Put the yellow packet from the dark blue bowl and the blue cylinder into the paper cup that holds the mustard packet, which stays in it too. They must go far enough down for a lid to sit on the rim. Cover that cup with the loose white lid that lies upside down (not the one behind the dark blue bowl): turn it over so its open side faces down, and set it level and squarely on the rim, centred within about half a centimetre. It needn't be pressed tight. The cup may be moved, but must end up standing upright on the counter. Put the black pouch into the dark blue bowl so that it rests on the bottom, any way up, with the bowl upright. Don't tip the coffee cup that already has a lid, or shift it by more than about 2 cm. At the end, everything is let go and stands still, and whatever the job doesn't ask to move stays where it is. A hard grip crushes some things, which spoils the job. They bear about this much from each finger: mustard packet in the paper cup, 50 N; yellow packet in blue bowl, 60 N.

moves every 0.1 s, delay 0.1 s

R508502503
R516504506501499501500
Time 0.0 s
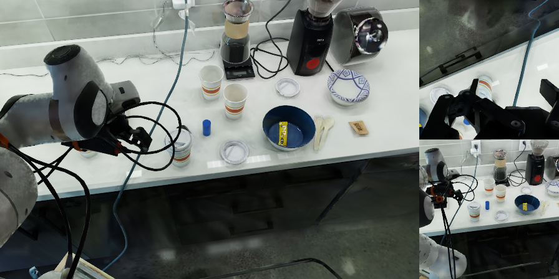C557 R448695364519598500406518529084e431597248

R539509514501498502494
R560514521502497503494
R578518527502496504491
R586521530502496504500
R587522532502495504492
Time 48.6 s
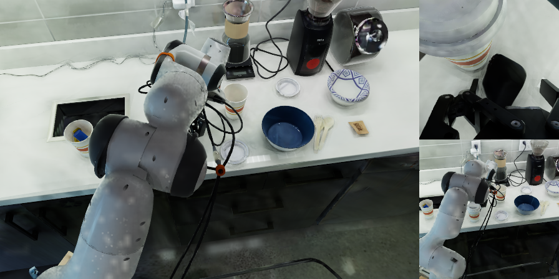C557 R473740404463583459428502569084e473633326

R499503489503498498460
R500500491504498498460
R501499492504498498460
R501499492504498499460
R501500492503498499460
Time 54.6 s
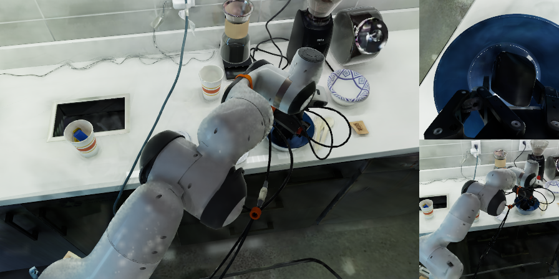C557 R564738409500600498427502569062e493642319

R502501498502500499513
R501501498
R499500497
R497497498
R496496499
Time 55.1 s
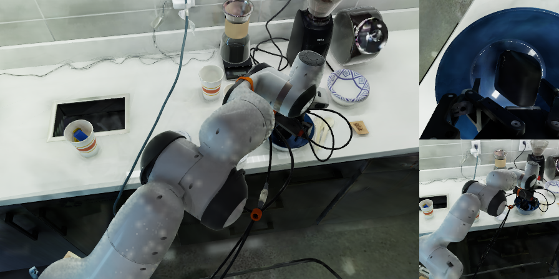C557 R566740409502600499427502569079e493642318

R497496500
R498497500
hold
hold
R501502499
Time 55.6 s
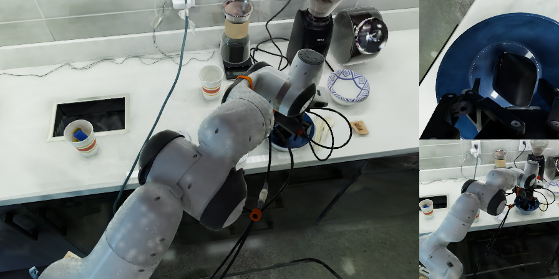C557 R565738409501600500427501568079e493640318

hold
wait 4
R500491501
R500482501
R496459497503496506500
R490439491506492511500
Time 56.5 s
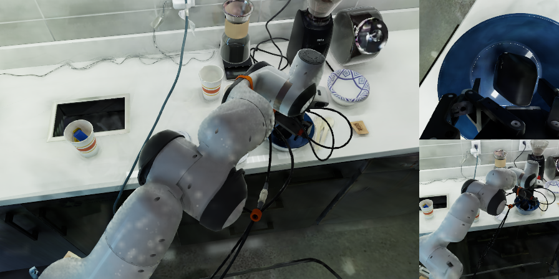C557 R565737409501600500427501568079e493639316

R477430477510488519481
R466430465513485524481
R452454451514484527469
R442478443515483527479
R439512445515483527476
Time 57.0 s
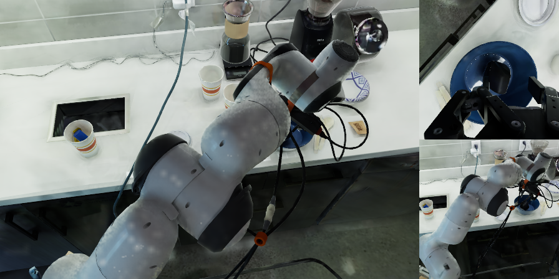C557 R558715401479597513420476555052e494628305

R440536449514483526485
R448546462513485523481
R456547474512488520488
R468533490509492514500
R478521503507496509500
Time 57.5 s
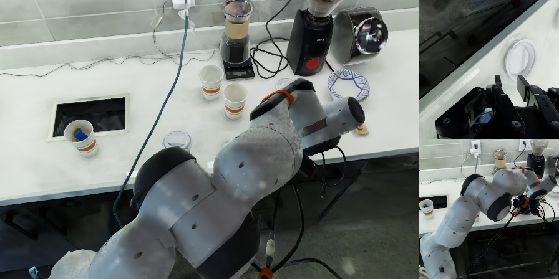C557 R541727385452586519422448535026e496621294

R488509509505498505500
R495501511505500502500
R499498510504501501500
R501497508504501501500
R501498507504501502500
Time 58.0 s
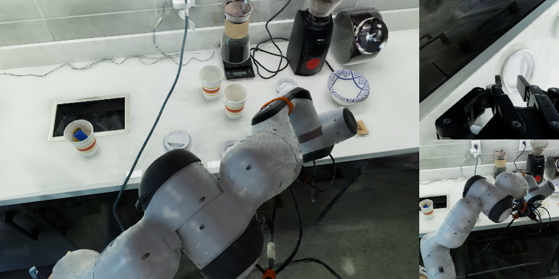C557 R535733383446582519424443530026e498623294

R502498507504502502500
R502498505503501501500
R503500503
R502501501
R502501501
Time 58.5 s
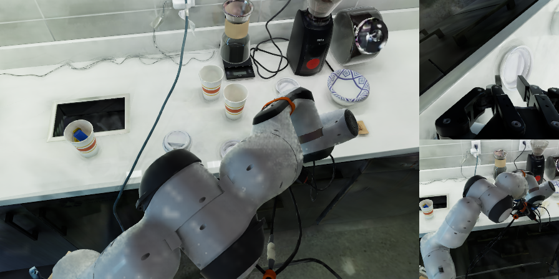C557 R535732385445581522425441529026e498623294

R502501501
hold
hold
hold
hold
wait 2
